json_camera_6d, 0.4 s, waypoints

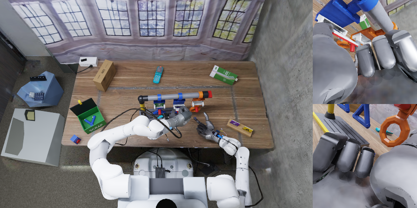R 283 86 1361, -58 -81 2, 53 -40 -75, 85, tips -66 -110 238, -66 -213 238, -21 -141 139, -5 -146 136, 10 -155 126. L 139 32 1191, -2 -65 76, 100 -4 -1, 53, tips -52 132 230, -52 199 230, -19 148 133, 3 148 132, 18 157 122. Camera 1387, -2 -43 -90
{"right": {"position": [0.283, 0.086, 1.361], "rotation": [-0.612, 0.426, -0.666, 0.533, -0.400, -0.745], "gripper": 0.085, "thumb": [-0.066, -0.110, 0.238], "index": [-0.066, -0.213, 0.238], "middle": [-0.021, -0.141, 0.139], "ring": [-0.005, -0.146, 0.136], "little": [0.010, -0.155, 0.126]}, "left": {"position": [0.139, 0.032, 1.191], "rotation": [-0.037, -0.762, -0.646, 0.999, -0.041, -0.010], "gripper": 0.053, "thumb": [-0.052, 0.132, 0.230], "index": [-0.052, 0.199, 0.230], "middle": [-0.019, 0.148, 0.133], "ring": [0.003, 0.148, 0.132], "little": [0.018, 0.157, 0.122]}}

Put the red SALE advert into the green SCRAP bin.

{"right": {"position": [0.314, 0.087, 1.352], "rotation": [-0.665, 0.559, -0.496, 0.322, -0.385, -0.865], "gripper": 0.078, "thumb": [-0.065, -0.114, 0.239], "index": [-0.065, -0.210, 0.239], "middle": [-0.021, -0.141, 0.139], "ring": [-0.005, -0.146, 0.136], "little": [0.010, -0.155, 0.126]}, "left": {"position": [0.089, 0.034, 1.174], "rotation": [-0.109, -0.868, -0.484, 0.993, -0.072, -0.095], "gripper": 0.009, "thumb": [-0.052, 0.132, 0.230], "index": [-0.052, 0.199, 0.230], "middle": [-0.019, 0.148, 0.133], "ring": [0.003, 0.148, 0.132], "little": [0.018, 0.157, 0.122]}}
